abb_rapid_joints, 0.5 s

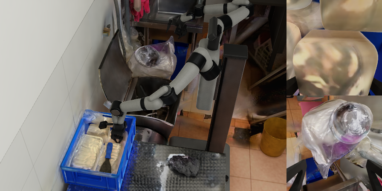R joints -100 127 -99 -132 -8 -4 -54, 280 -377 297, 42 1 -91, 91 1 42, 89. L joints -53 46 -56 -60 81 67 5, 484 369 66, -1 -1 -100, 0 -100 1, 69. Torso joints 600. Base. Camera 117 1633 1627, 13 -72 -69, -98 -18 0
T_ROB_R: MoveAbsJ [-99.7,127.1,-99.0,-131.7,-7.9,-4.1,-53.5], vmax, fine, tool0;
T_ROB_R: g_MoveTo 89.0;
T_ROB_L: MoveAbsJ [-52.8,45.5,-55.9,-60.0,81.4,67.4,4.7], vmax, fine, tool0;
T_ROB_L: g_MoveTo 68.8;
Set_torso [600.0];
Set_base [0.0,0.0,0.0];

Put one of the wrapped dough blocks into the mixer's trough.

T_ROB_L: MoveAbsJ [-62.9,46.0,-61.8,-58.5,86.3,72.2,3.3], vmax, fine, tool0;
T_ROB_L: g_MoveTo 27.6;
